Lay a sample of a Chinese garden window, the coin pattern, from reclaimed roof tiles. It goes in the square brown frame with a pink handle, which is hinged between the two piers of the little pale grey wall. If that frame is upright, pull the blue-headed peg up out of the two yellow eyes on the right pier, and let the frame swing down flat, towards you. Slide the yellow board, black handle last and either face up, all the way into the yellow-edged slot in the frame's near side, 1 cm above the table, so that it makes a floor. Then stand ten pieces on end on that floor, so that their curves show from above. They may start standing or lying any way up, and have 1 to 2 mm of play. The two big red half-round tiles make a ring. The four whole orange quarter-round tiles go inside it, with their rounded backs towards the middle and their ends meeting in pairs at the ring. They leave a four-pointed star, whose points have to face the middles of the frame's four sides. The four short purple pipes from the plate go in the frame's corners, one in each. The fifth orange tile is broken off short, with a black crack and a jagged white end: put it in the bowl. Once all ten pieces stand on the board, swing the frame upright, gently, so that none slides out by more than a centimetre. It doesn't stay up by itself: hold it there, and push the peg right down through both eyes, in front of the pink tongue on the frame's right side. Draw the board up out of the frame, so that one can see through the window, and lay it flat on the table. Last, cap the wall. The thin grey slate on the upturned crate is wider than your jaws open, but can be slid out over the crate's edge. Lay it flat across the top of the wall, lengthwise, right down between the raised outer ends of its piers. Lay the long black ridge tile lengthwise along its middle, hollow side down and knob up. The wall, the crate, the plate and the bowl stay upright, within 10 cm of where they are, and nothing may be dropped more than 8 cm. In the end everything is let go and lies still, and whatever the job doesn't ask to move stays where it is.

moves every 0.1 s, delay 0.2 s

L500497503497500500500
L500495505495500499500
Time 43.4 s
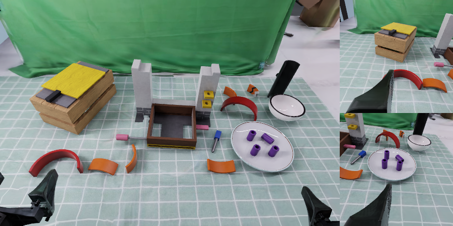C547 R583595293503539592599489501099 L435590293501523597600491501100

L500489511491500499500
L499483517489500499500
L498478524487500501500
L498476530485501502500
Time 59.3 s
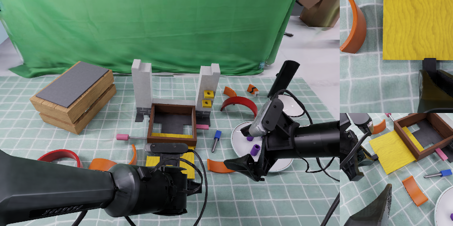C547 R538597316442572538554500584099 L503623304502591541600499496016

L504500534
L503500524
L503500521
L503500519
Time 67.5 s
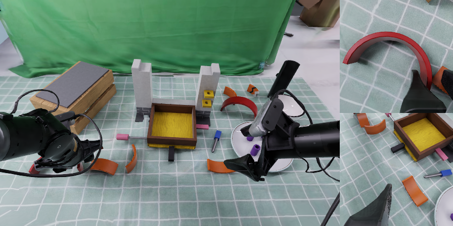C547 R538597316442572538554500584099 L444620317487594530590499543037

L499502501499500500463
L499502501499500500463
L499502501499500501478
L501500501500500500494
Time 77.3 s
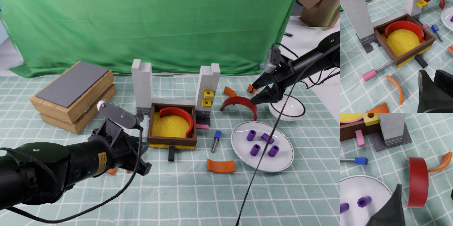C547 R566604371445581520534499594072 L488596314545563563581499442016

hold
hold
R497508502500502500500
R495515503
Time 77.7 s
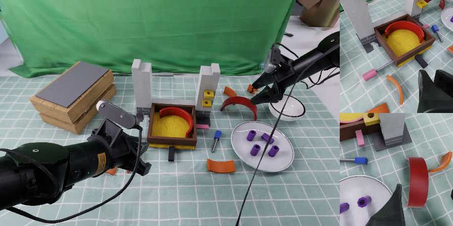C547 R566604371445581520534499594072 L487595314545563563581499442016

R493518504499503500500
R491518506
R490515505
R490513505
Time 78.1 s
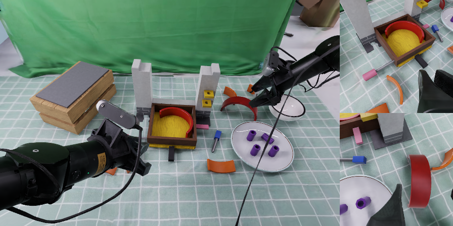C547 R566608371446582520536501593072 L487595314545563563581499442016

R492510504
R492509504
R492508504
R491509504
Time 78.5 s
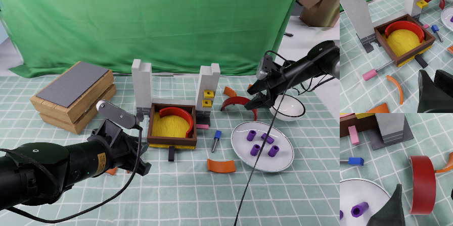C547 R564611372447582520536501593072 L487595314545563563581499442016

R490509504
R492507503
R493504503
R494502502
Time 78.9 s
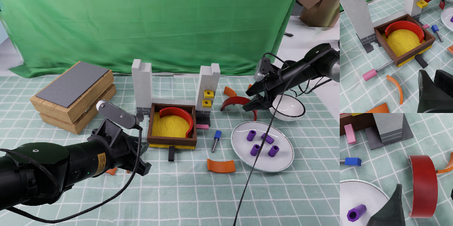C547 R564613372447582520537501593072 L487595314545563563581499442016

R494502502
R495502502501501501460
R495501502501501501460
R496501502501501501460
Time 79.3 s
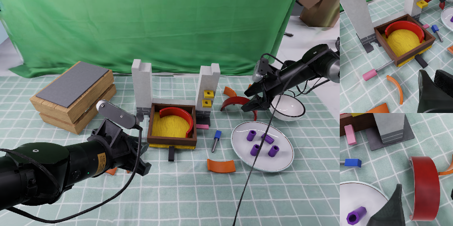C547 R563614372447582520536501593064 L487595314545563563581499442016

R497500501501500501463
R498500501501500500467
R499500500501499500467
R499500500500499500467
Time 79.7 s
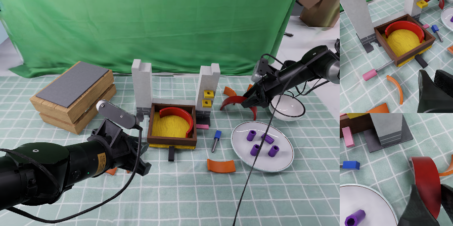C547 R562614373446582521538501593034 L487595314545563563581499442016

hold
hold
hold
hold
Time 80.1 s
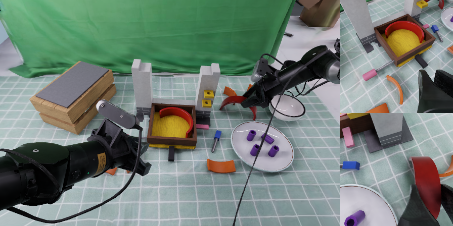C547 R562614373446581521537501593034 L487595314545563563581499442016

R500488500 L497496502501499500500
R500477500 L495492503502497500500
R500459496502502500490 L491488504503496501500
R500444491503503500490 L487486505503495502500
R500429485506504499490 L485486502501495503500
R499423479507505499490 L486486499500496504500
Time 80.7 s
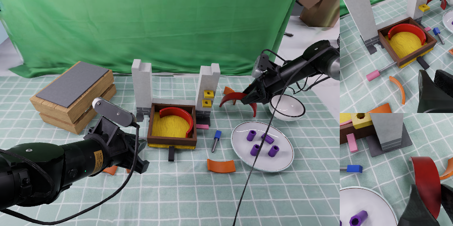C547 R561608373446581522538500593034 L486593315544561565583501444016

R498423472507506499490 L489487493498498503500
R497425468507507500490 L493489488496500502500
R497429464507507500490 L499490485495503500500
R496431461508507500490 L503491484494505499500
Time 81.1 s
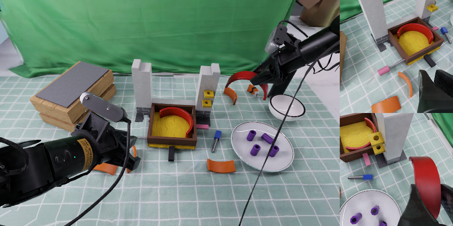C547 R560584368447579532542491590034 L481590314538564567585504448016

R488438455507506501490 L505492486496506498500
R479445451507505502490 L506493488497505498500
R462469452504502504490 L505494494498503498500
R451489457501500505490 L504495498
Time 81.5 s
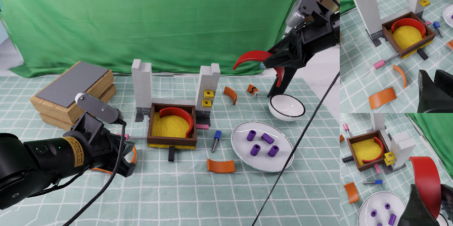C547 R557562355448575542548484586034 L481588309541567562582501443016

R445513467498499505490 L504495500
R444527473496498505490 L503495501
R448535474495497504490 L502495501
R450537472495497503490 L502495501
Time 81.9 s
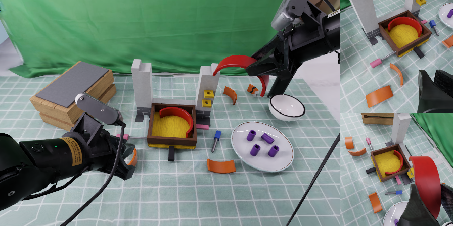C547 R539560341443572540545487588034 L481587307543568560582499442016

R453537468496496502490 L502497501
R454536464496497502490 L501498501
R460536461496497501490
R465535459496497500490
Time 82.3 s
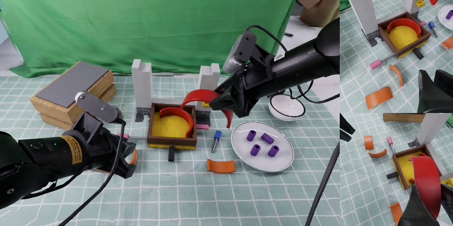C547 R522575329440574530539494592034 L482586307543567560581499442016

R471534458497497499490
R476532458497497499490
R482531458498498499490
R486529458498498498490
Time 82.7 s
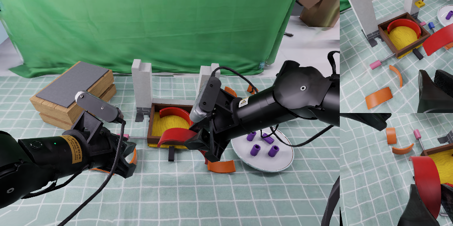C547 R510590313440578521532499595034 L482586308543567560581499442016

R491528460499498498490
R494526462499498498490
R497524471500499499490
R498521479500499499490
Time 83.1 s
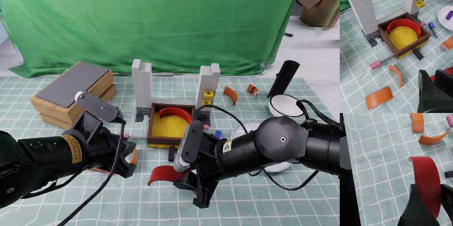C547 R505602297443581514526501597034 L482586308543567560581499442016

R499517490
R500516498
R501511502
R501505503
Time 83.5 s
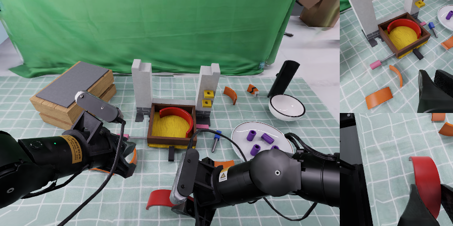C547 R505609288444582512523502597034 L482586308543567560581499442016

R501501503
R501501503
R501501502
R501501502
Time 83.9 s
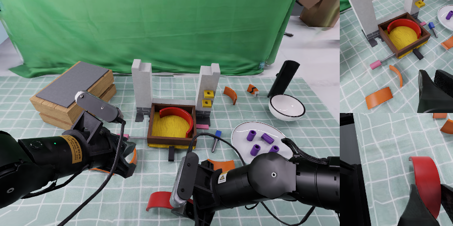C547 R505611288443582512523502597034 L482586308543567560581499442016

R501501502
hold
hold
hold
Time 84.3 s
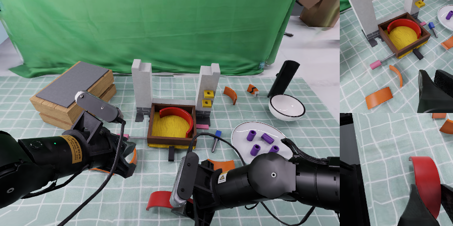C547 R505611289444582513524501597034 L482586308543567560581499442016

hold
R501502499500501498490
R502504498499502496490
R502505498499502496490
R501505498499502496490
R500504499
R499503500
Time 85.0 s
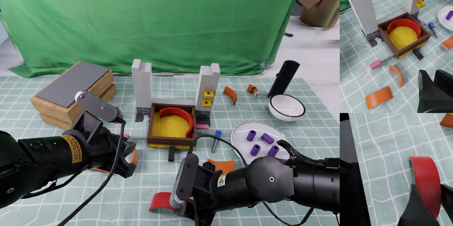C547 R506613289447583513526502596034 L482586308543567560581499442016

R499502500
R499502499
R499502499500499499523
R499502499500499499523
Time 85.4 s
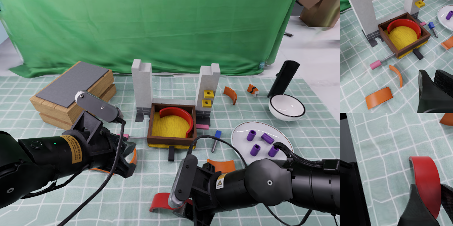C547 R506614289448584514528501596034 L482586308543567560581499442016

R500502499500499499519
hold
hold
hold
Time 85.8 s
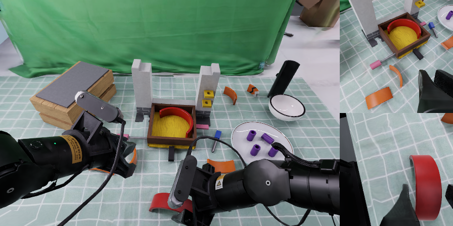C547 R506614289448585513528501596056 L482586308543567560582499442016

hold
hold
hold
hold
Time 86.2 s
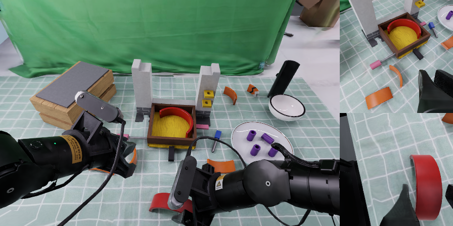C547 R506615288449585513527501596056 L482586308543567560581499442016

hold
R503490499 L496500495501500500500
R506480498 L492499489502500499500
R508473498496504501500 L488500483503500498500
R509470498492507501500 L484502480504500498500
R506477501483515503500 L487504482504500498500
R502483503477520504500 L490503485504500498500
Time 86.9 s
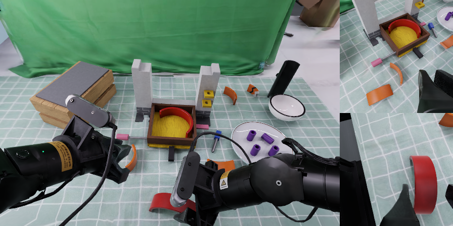C547 R507610288449585513527502596056 L480585305544566561582499443016

R498486503472524505495 L495501491
R495487503470525506495 L498500496
R493487503468525506495 L500500498
R492484504467525507500 L501500498
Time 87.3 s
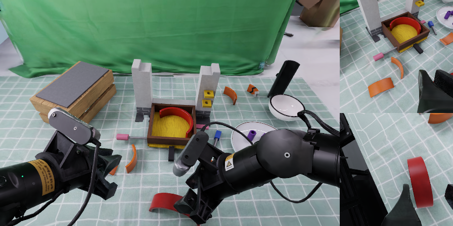C547 R508603290447585505547525585053 L476586300545563564582499443016

R491480505465524508500
R490478506465523509500
R490476507464522509494
R490475509464521510494
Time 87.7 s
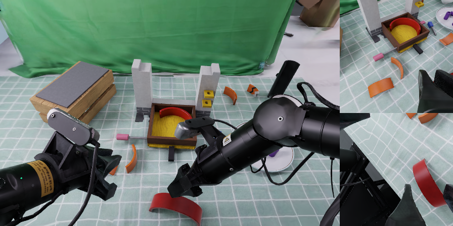C547 R505599293443582494564550559049 L476586300545562564582499443016

R491482512463518510494
R491489515462516511500
R492516515466511510500
R494538514470506509500
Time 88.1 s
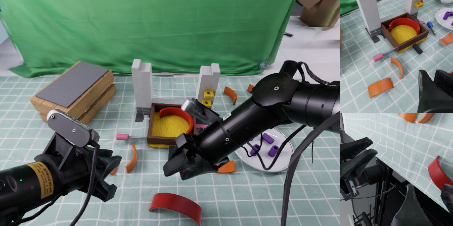C547 R502592297433571480569570518042 L476586300545562564582499443016

R497550507481501507500
R500551501489498505500
R501539496495497504500
R502530495497497503500
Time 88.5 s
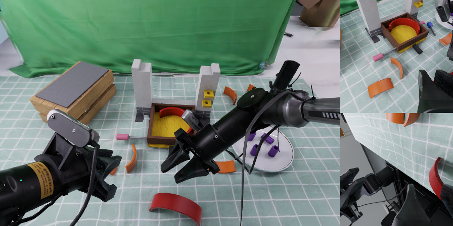C547 R501606301426556464564575485041 L476586300545562564582499443016

R501515497499499503500
R501506499
hold
hold
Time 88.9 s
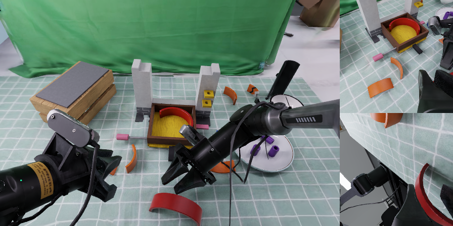C547 R501615300426554459564575485041 L476586300545562564582499443016

hold
R495503497499499502500
R490505495500496501500
R488506493500495501500
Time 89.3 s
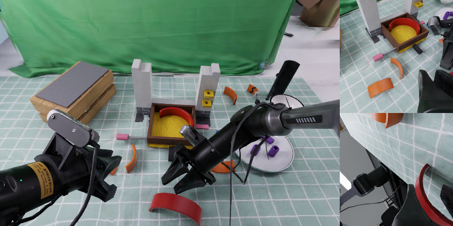C547 R501615300426554460563576485041 L476586300545562564582499443016

R487504494501495501500
R489503495501497501500
R490503496
R492501498501499502500
